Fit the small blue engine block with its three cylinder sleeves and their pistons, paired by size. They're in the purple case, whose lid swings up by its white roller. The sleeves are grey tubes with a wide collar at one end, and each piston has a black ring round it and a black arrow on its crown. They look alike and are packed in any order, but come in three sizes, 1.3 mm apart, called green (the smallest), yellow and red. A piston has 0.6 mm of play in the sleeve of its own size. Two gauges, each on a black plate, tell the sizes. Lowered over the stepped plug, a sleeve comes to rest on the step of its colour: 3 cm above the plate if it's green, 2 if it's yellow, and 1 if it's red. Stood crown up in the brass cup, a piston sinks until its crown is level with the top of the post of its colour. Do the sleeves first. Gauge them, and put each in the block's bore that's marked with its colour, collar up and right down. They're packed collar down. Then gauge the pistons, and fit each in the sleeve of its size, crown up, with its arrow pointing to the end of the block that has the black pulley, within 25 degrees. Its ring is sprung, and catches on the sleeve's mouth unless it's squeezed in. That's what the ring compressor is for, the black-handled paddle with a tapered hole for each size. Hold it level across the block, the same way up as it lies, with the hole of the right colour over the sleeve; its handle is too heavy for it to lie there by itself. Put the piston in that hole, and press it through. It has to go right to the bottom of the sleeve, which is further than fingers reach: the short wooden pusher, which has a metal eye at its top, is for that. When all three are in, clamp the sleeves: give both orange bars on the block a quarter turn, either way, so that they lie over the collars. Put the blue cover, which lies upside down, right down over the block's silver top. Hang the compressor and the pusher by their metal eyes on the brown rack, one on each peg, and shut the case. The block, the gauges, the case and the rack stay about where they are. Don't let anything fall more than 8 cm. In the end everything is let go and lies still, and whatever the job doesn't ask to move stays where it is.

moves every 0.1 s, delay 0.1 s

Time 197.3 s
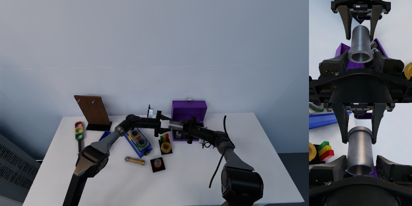C549 R539689364435547560513429569063 L526684368595528511487572432052

hold
L501497500
L501497500
L500497500
R508495494 L495497505506500503490
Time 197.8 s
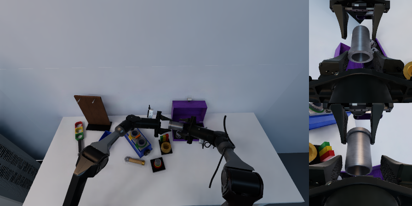C549 R539689364435547560513429570065 L526685368595528511486572431052

R516491487 L491496510513500506490
R518487480502500498500 L484494514523501512490
R518488476502500496500 L477490519532502515490
R500491470505492490500 L475490516536504518490
R482494466507485485500 L476489512536505520490
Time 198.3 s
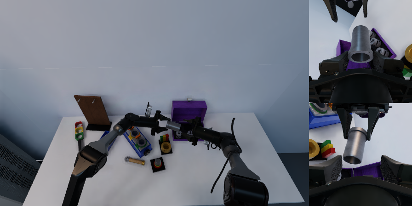C549 R543683358435547560508426567065 L522686371591539515473582450052

R472497469509481483500 L480492503535507522490
R470499473509480483500 L482496496533509523490
R478502483507485487500 L486501489532511524490
R487503490505490490500 L490503482531514524490
R494502496503495495500 L495504474529517525490
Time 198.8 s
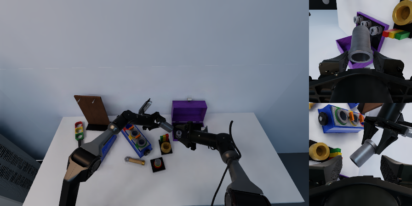C549 R535680349432553550479420556065 L514685369578557525442581494052

R499501499502498497500 L496504469528518525490
L497505464527520524490
R502500501 L498505461527521523490
R502500502 L499506457526523523490
R501500502 L500507454525524523490
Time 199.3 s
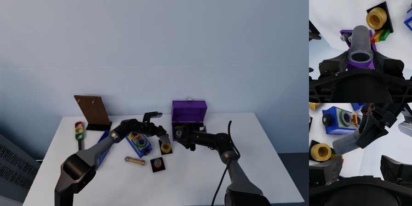C549 R534680348432555549475420554065 L513690351561575526423548542052

L498508450524525522490
L497508447523526522490
L490508455521522520490
L485507464519519518490
L488508482513511511490
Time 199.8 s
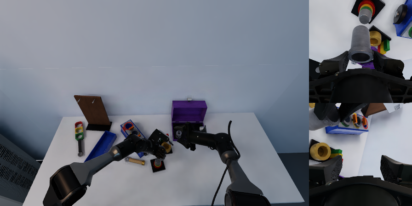C549 R534680348432554549474420553065 L510695331546585527434512574052

L494510495508506506490
L500505502505502501490
L502501503504500499490
L502499502503500499490
L502499501
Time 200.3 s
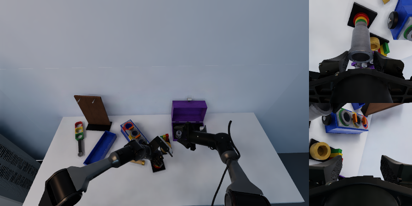C549 R534680348432555549474420553065 L507698328541586530439501580052

L502498501
L502498501
L502498501
L501499501
hold
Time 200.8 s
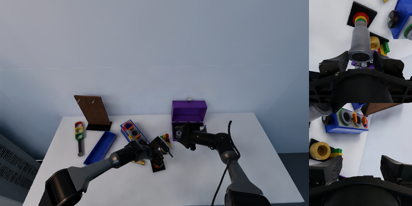C549 R534680348432555549474420553065 L508698328541586531439500580052

hold
hold
L500502500
L500505500
L500508500
L500506500
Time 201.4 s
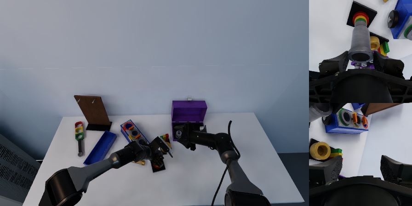C549 R534680348432555549474420553065 L508699328541585532439500579052

L501507500
L501509500
L501511500
L500513500
L500514499
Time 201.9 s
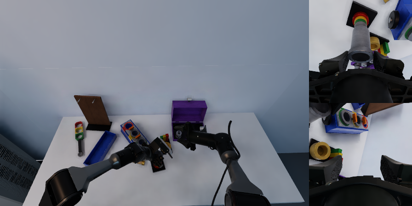C549 R534680348432555549474420553065 L508701328542585533439500579052

L500513499
L500513500
L501514500
L501513500
L500513500
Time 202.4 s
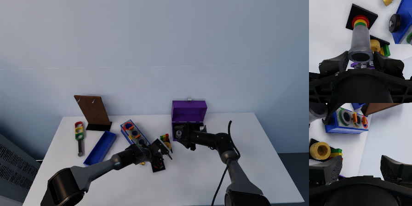C549 R534680348432555549474420553065 L508704328542585533439499579052

L500513500
L500513500
L500513500
L500514500
L500513500
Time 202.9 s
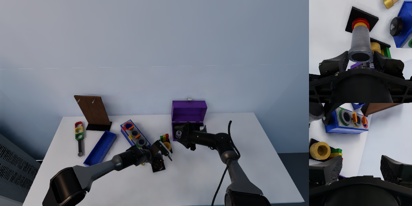C549 R534680348432555549474420553065 L508707328542585533439499579052

L500512500
L500511500
L500509500
L500507500
L499506500
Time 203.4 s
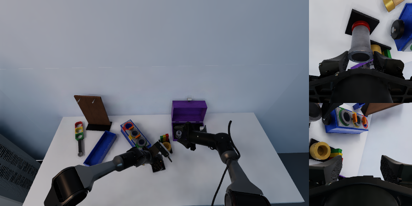C549 R534680348432555549474420553065 L508709328542585533439499579052

L499506500
L500506500
L500504500
L499503500
L499502500
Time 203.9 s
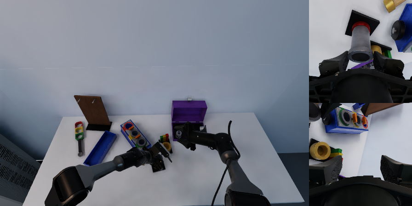C549 R534680348432555549474420553065 L508710328542585532440499580052

L499502501
L499502500
hold
hold
hold
L500501500500500500523
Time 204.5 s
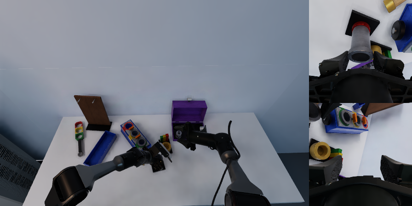C549 R534680348432555549474420553065 L508710328542585532440499580052

L500501500500500500523
L500501500500500500515
hold
hold
hold
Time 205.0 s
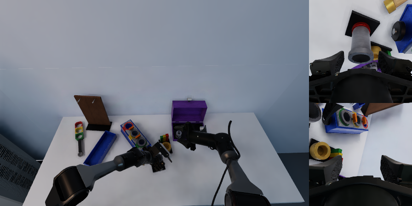C549 R534680348432555549474420553065 L508711328541585532440499580073

hold
R497503497505500494500 L497489499
R494506495510500489500 L495478497
R488512488517497480500 L487472497500498499500
R483516484522495474500 L481469498501497499500
R480518481524492470500 L459479505501491500500
R480518481525490469500 L438490511500486501500
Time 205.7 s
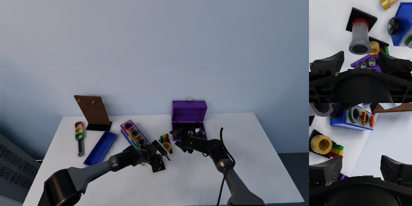C549 R530683345442558557453419535065 L505703327543584534438500578073

R481518481524488469500 L424500515499481502500
R481517482523487468500 L421503518500480502500
R482517482522486468500 L423503519501479501500
R483518482522486468500 L424504519501478500500
R484519483521484467500 L424505519501476500500
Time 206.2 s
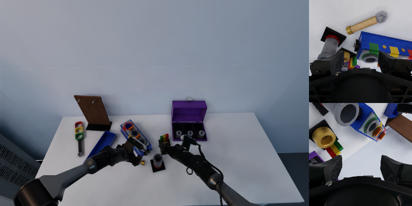C549 R518689337455559567417444494065 L471704332529586543417500556073

R485519484521484467500 L424506519501476501500
R485523487519484465500 L424506519501475501500
R488529490517486464500 L424507519501475501500
R493534497511490471500 L424508519501474501500
R497537503507494478500 L424508519501474501500
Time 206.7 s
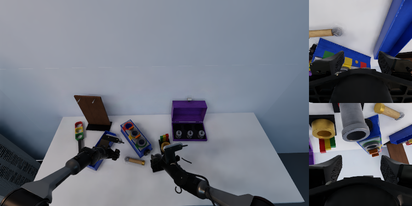C549 R509696331464557574408491462065 L439708339510586549402499521073

R500532505504498488500 L424509518501474500500
R500524505502499494500 L423512518500474500500
R501514503 L424516517499474500500
R502507501 L425517517499475500500
R504504500 L434516519500478500500
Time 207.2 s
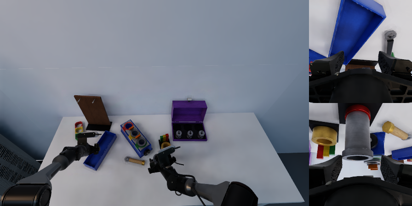C549 R507704333467559574409501459065 L411713344493587549401499486073

R505503500 L441515519501482500500
R505503500 L460513515500488500500
R505504500 L474512511499493500500
R504503500 L488506508500497501500
R503502500 L495501506
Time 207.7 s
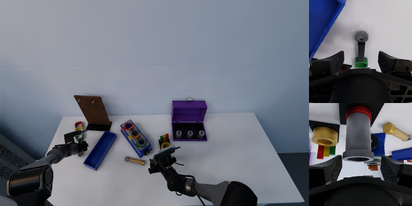C549 R508704333468559574409502459065 L392721349483588545406500465073

R502501500 L497498505
L498497504
L498497504
L499498503
L499499502
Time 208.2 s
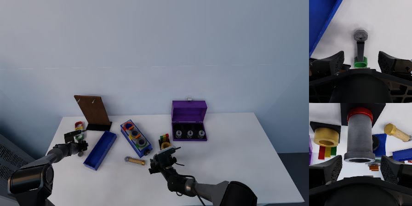C549 R508704333468559575408502460065 L391721350482587545406499465073

hold
hold
hold
hold
R500500500500500500472
R500500500500500500473
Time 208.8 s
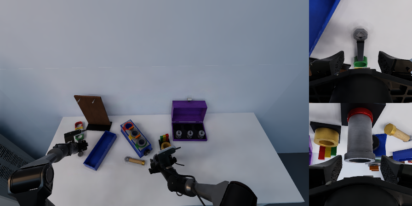C549 R508705333468559575408502460054 L391720350482587545406499465073

R500500500500500500485
R499500500500500500488
R499500500500500500488
R499500500500500500488
R499494500
R499488501
R499481501
